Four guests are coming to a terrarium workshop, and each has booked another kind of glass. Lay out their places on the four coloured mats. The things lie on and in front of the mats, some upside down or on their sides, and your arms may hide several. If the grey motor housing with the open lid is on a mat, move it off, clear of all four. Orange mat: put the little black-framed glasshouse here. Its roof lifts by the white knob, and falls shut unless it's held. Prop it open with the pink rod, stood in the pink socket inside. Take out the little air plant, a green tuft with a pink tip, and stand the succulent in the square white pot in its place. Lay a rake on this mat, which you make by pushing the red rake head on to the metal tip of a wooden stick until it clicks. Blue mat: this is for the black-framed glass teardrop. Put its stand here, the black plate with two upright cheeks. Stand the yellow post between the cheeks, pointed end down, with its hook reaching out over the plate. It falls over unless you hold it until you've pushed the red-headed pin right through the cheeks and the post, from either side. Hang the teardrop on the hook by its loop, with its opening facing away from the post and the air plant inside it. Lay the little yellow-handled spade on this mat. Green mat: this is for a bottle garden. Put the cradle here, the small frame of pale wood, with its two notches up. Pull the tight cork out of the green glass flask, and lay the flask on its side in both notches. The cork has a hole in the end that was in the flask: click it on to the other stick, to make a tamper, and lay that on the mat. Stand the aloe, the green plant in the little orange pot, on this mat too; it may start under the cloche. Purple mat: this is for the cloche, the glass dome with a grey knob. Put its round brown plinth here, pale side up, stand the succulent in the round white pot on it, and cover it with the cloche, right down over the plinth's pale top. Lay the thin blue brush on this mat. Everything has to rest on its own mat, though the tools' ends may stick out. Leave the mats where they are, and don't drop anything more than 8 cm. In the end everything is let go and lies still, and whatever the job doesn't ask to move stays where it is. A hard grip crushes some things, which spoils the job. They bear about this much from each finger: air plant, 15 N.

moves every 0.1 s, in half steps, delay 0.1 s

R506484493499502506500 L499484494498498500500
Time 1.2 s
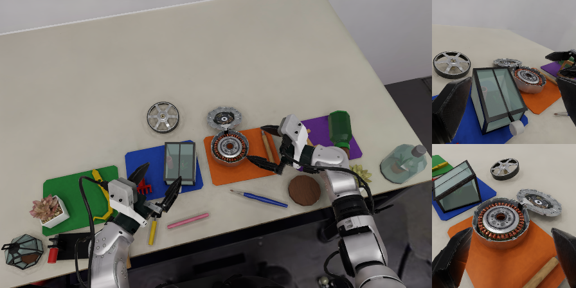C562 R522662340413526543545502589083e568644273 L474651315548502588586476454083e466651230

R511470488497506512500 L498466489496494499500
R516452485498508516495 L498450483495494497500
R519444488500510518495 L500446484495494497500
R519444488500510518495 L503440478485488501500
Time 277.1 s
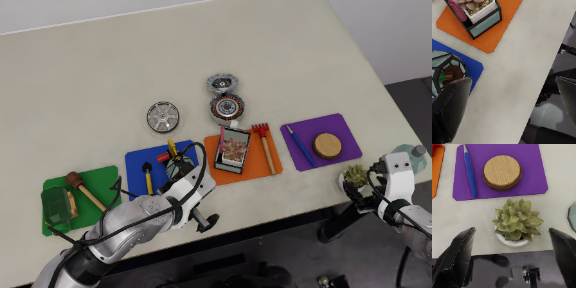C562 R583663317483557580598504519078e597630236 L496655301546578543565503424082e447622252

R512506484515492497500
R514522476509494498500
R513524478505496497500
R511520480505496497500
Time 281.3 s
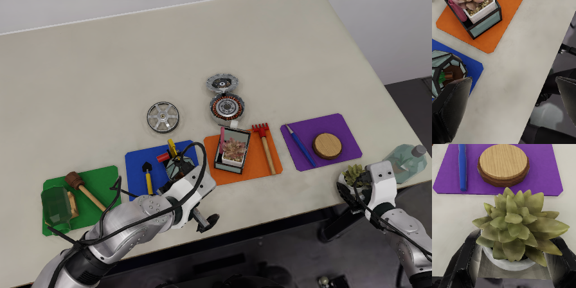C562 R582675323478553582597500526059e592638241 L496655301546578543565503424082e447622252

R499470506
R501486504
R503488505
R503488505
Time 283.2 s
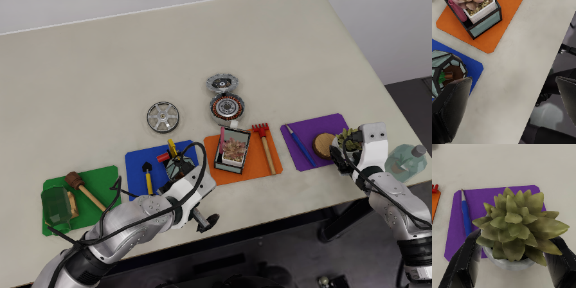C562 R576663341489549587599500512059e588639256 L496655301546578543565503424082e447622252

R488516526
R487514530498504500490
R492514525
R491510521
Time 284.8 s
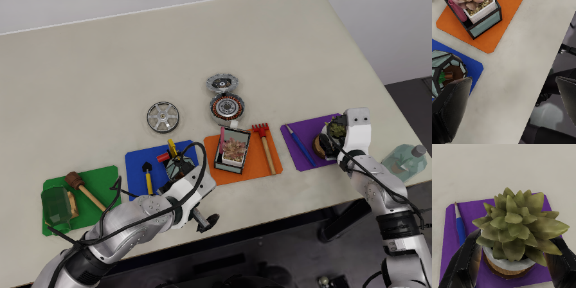C562 R573666350492551586600500509059e583640265 L496655301546578543565503424082e447622252

hold
R498510500
R498518498502500500490
R501524496
R503518497
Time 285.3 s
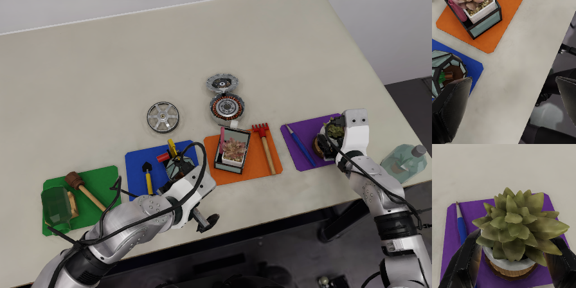C562 R572668350492550587600501509059e583641265 L496655301546578543565503424082e447622252

R503516497
R503518497
R501520496
R503522497
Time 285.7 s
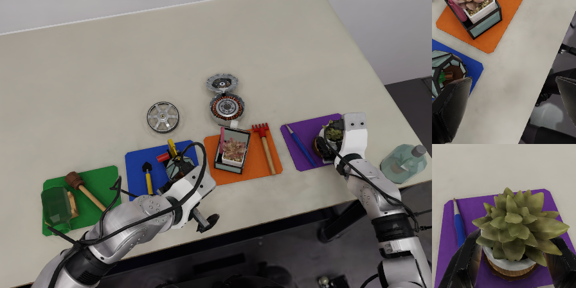C562 R572670350492549587600501509059e582641264 L496655301546578543565503424082e447622252

R503522497
R503516497
R503510497
R501506496500500498522
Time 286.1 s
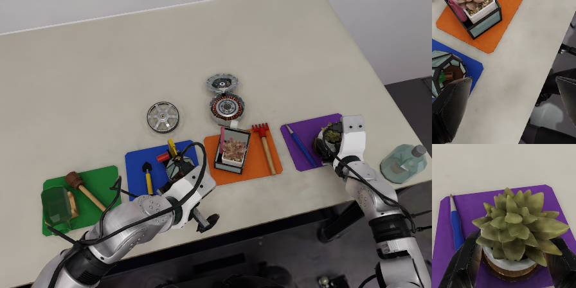C562 R572672350492549587600500509060e582642264 L496655301546578543565503424082e447622252

R501506496500500500522
R501506496500500500519
R501510494
R501508496
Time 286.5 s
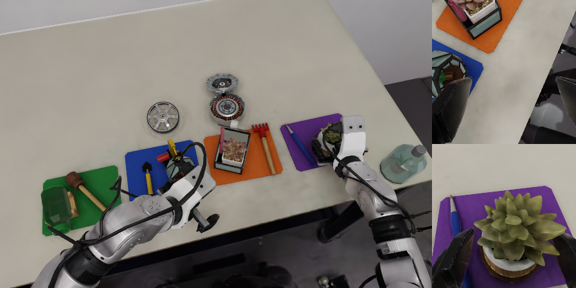C562 R572672350492548587600500509080e582642264 L496655301546578543565503424082e447622252

R500504498
R500504498
hold
hold
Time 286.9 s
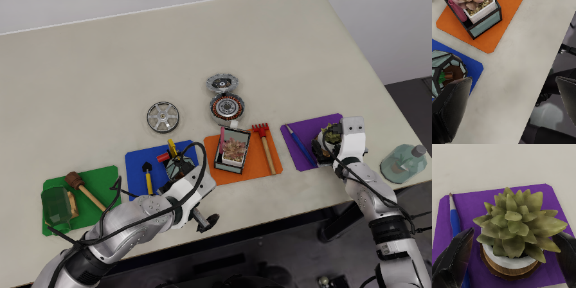C562 R572673349492549587600500509080e582642263 L496655301546578543565503424082e447622252

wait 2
R502482484
R504464466
R506442448500504502494
R507428442500508502494
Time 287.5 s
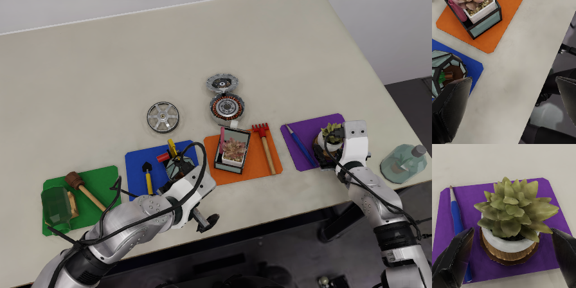C562 R574670344494550586600499508078e585642259 L496655301546578543565503424082e447622252

R522430441498514502488
R535438444496518501491
R540448450496520501495
R551454456496522501489
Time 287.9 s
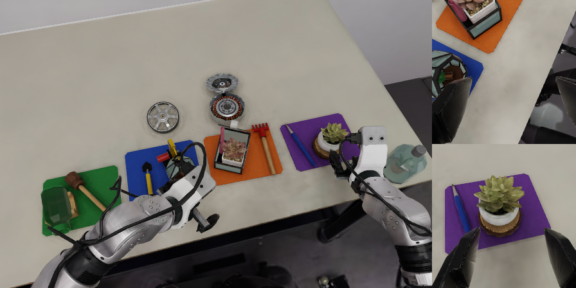C562 R580660333504554584600499496065e589640252 L496655301546578543565503424082e447622252

R562460461498526502489
R567464466500526500493
R572468471504526501493
R575468476506526501494
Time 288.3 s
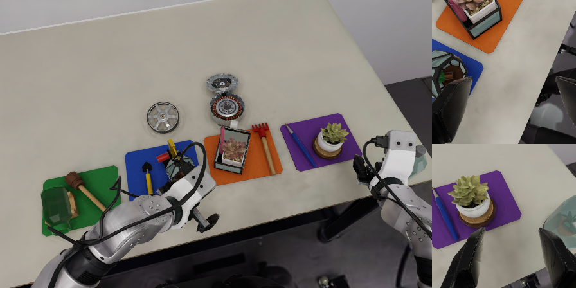C562 R591655327516554583598500481053e591638247 L496655301546578543565503424082e447622252

R577470479506526501500
R555478486504518501500
R549486491504514501500
R544490496502512498500
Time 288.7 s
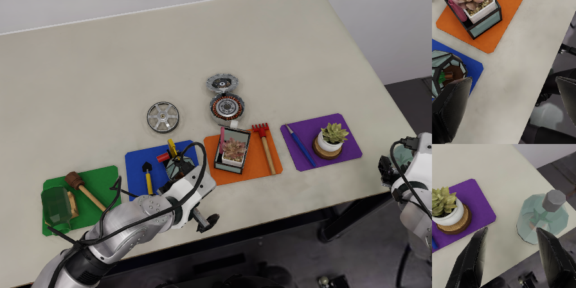C562 R599652325523552582596501472051e592637245 L496655301546578543565503424082e447622252

R546488496502512498500
R542488497503512497500
R535492498502510498500e500500502
R529494498502508498500
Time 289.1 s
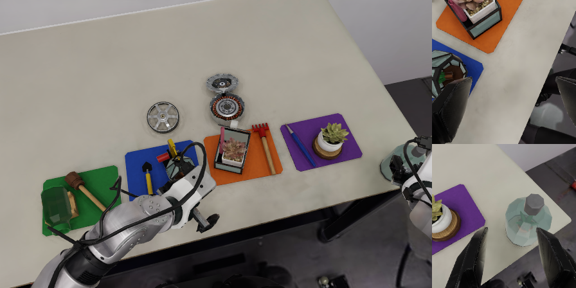C562 R605651325528551581594501467051e593637245 L496655301546578543565503424082e447622252

R528494496500508498500
R526496496500506498500
R525494498500506498500
R523494497500506498500
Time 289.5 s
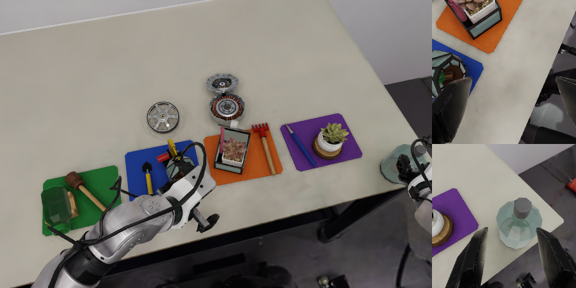C562 R608650324530551581593501464051e593637245 L496655301546578543565503424082e447622252

R517494498
R513494499
R509494498
R509494498
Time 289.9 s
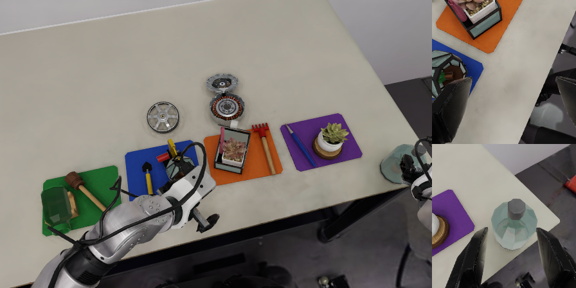C562 R609650324532551580593501463051e593637245 L496655301546578543565503424082e447622252

R506494499
R506494499
R506496499
R504498499
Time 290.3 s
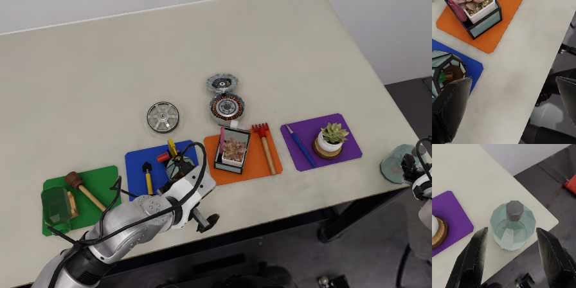C562 R610650324532550580593501462051e593636245 L496655301546578543565503424082e447622252

hold
hold
hold
R509512516500502498487
R517522533502504498487
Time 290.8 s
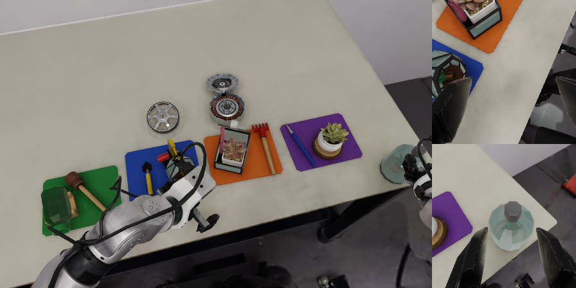C562 R611650325533550580592501462046e593636246 L496655301546578543565503424082e447622252

R518530539500504498493
R517530535
R513524532
R512522529
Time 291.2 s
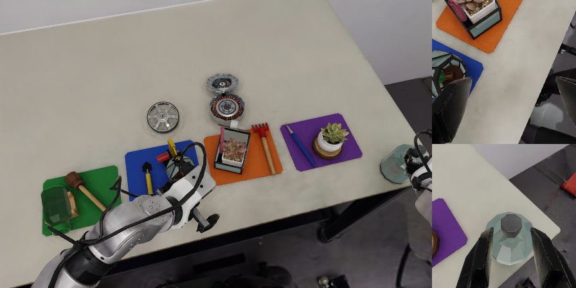C562 R614654331535549580591501460039e592637250 L496655301546578543565503424082e447622252

R506516520
R500508508
R497502503500498500461
R495498503500498500461
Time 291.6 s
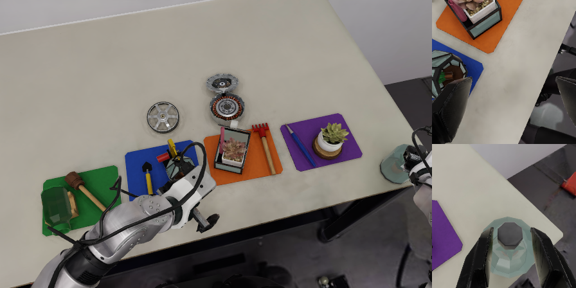C562 R615656333535550579591501459025e592636252 L496655301546578543565503424082e447622252

R495498503500498500476
R497498503500498498479
R497498503500498500479
R497498503500498500479
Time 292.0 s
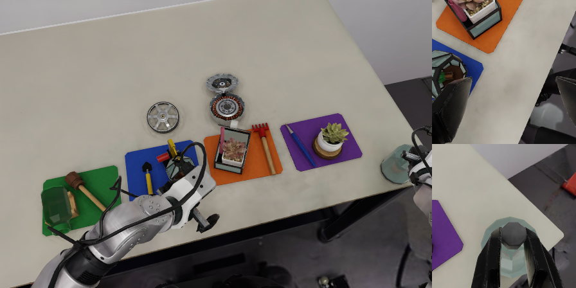C562 R615656333535550580592500460022e592636252 L496655301546578543565503424082e447622252

R498492502
R498486502
R498466502
R500448502
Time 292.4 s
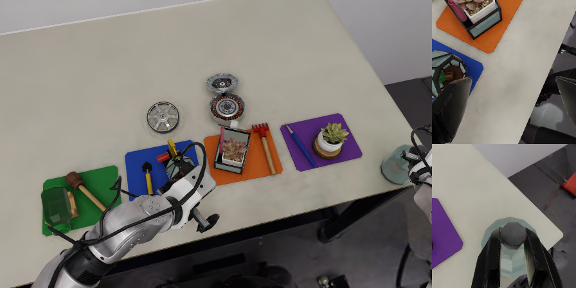C562 R615654333534551579592499461022e593635253 L496655301546578543565503424082e447622252

R500454502
R500476502
R500490502
R502490502
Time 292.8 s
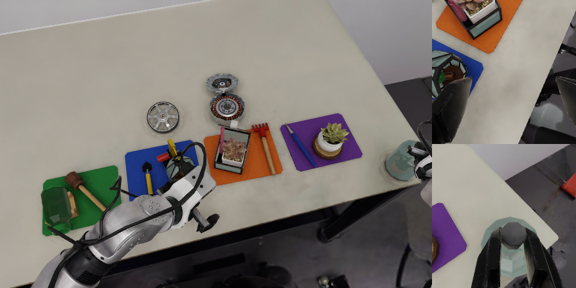C562 R615650333534551579592499461022e594634254 L496655301546578543565503424082e447622252

R502492502
R502492502
R500494502
R500494502
R500496500
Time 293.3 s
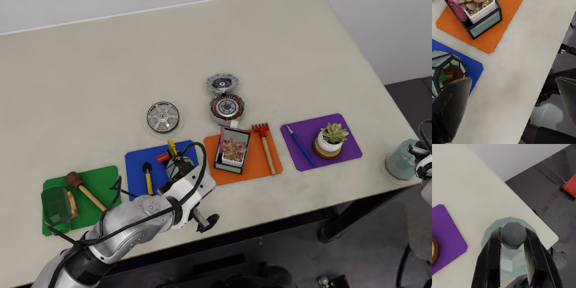C562 R615650333534550579592500460022e594634254 L496655301546578543565503424082e447622252

hold
hold
hold
hold
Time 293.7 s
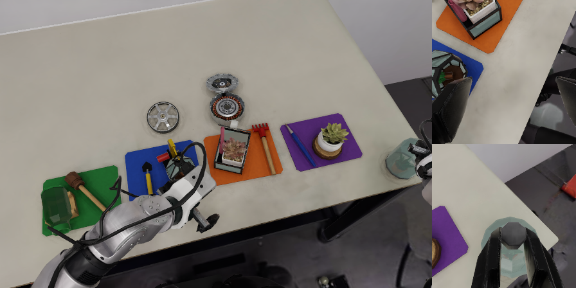C562 R615649333534550580592500461022e594633254 L496655301546578543565503424082e447622252

R500484500
R500464500
R500450500
R498448500
R491446504503504495490
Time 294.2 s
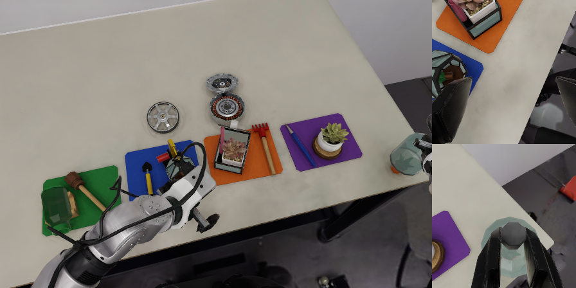C562 R615641334535549580592500460022e594631256 L496655301546578543565503424082e447622252

R484442509509506490490
R462452522511516488490
R447466533509524488490
R446488531504520491490
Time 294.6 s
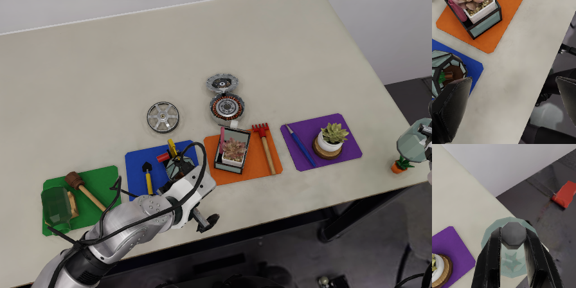C562 R610631338544540580588499452022e592631262 L496655301546578543565503424082e447622252

R447492527499522494490
R444488528498526498490
R434484536498526502490
R433490532494524501490
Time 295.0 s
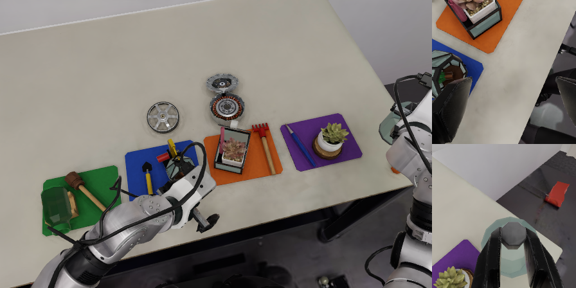C562 R600627343555538574580500440022e582632274 L496655301546578543565503424082e447622252

R431490531492522500490
R425488532490518500490
R450492521492512498490
R448510513490502500490e444500522
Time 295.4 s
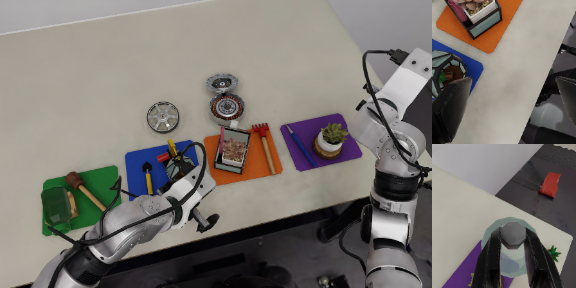C562 R589624348562543566573501431022e571630283 L496655301546578543565503424082e447622252

R437522508491494502490e441512515
R418526510490490506490
R440528501493490503490
R449536499497488503490
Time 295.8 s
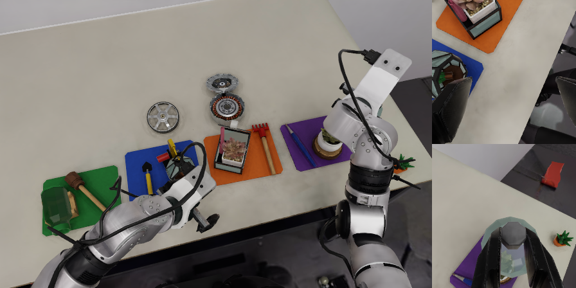C562 R579630349558550565574500433022e563632285 L496655301546578543565503424082e447622252

R466534498500490502490
R472528504502492500490e476522490
R478522507503494497490e476518490
R485526505501494496490
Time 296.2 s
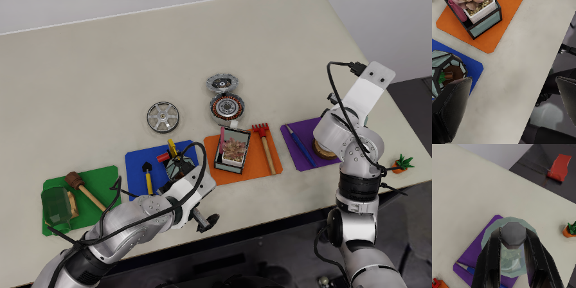C562 R576638348555552566576502435022e561636283 L496655301546578543565503424082e447622252

R493522505501496494490
R485520505503494497490
R482518506503494497490
R478520507501494496490e481512492
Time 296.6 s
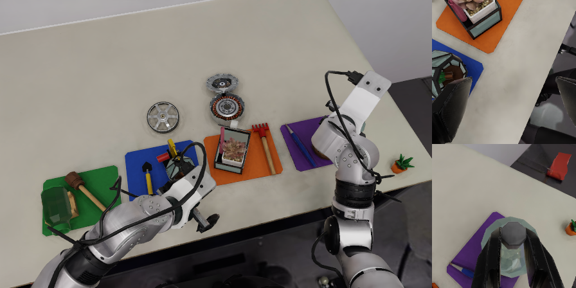C562 R578642348556550566575502434022e560639280 L496655301546578543565503424082e447622252

R478526505499494496490e479512491
R479530503495494497490
R488526499495496495490
R485512505501494496490
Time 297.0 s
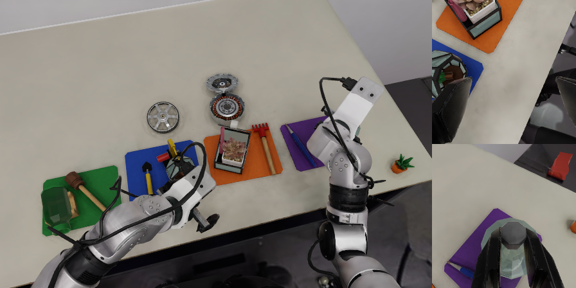C562 R577647348556551565575501434022e559641279 L496655301546578543565503424082e447622252

R483512504501494496490
R480512506501494496490
R480506506500494498490
R480500506500494498490
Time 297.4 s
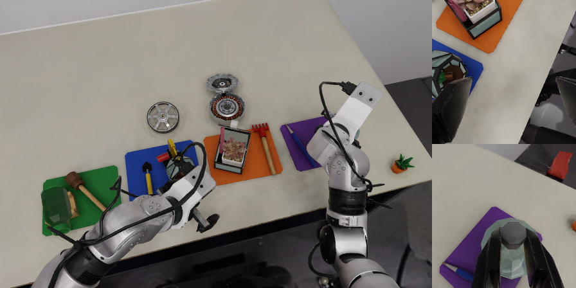C562 R578649348556551565575501434022e559642278 L496655301546578543565503424082e447622252

R480496506501494496490
R478496505501494496490
R478496505501494496490
R478496505498494498490
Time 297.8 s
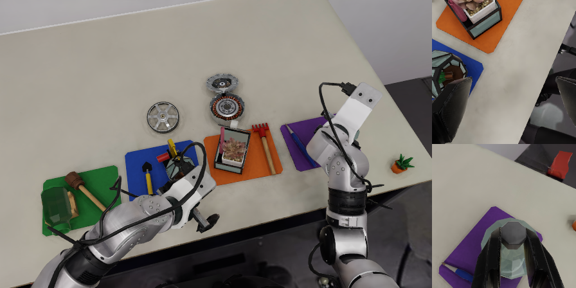C562 R577650348556551565576501434022e559642278 L496655301546578543565503424082e447622252

R485496505
R491496504
R495498503
R498498502
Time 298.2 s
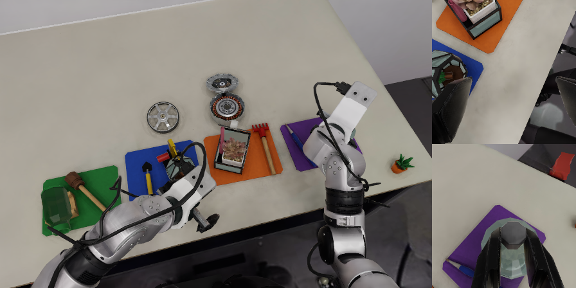C562 R576649349555551566577500436022e559642278 L496655301546578543565503424082e447622252

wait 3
R498498500502500498490
R497498497505500497490
R498498498
hold
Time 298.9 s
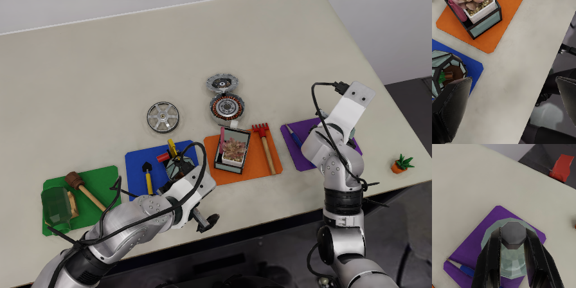C562 R575649348556549567577500436022e558642278 L496655301546578543565503424082e447622252

R500506498
R502510498
R502512498
R502512498
